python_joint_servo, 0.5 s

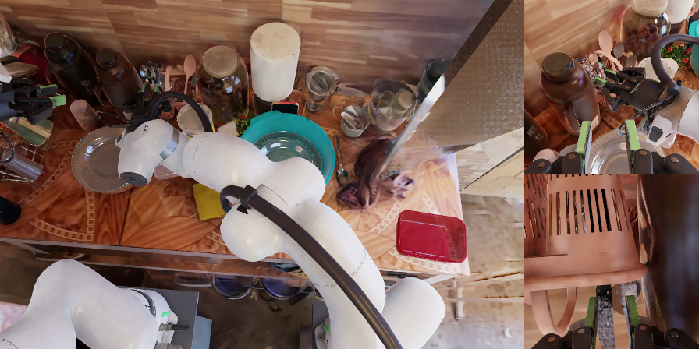R joints 46 56 9 -73 -112 131 -49, 634 343 152, 95 13 -28, -12 99 3, 29. L joints -28 -36 65 -137 -30 130 98, 464 483 360, 61 -56 -56, -67 -74 0, 35. Camera -15 -36 1150, 37 2 -93, 8 -100 1
right.servo_j([0.811, 0.982, 0.149, -1.277, -1.953, 2.291, -0.851])
right.gripper.move(0.029)
left.servo_j([-0.495, -0.621, 1.140, -2.391, -0.528, 2.264, 1.719])
left.gripper.move(0.035)

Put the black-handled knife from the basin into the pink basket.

right.servo_j([0.849, 0.811, 0.155, -1.492, -1.906, 2.232, -0.803])
right.gripper.move(0.030)
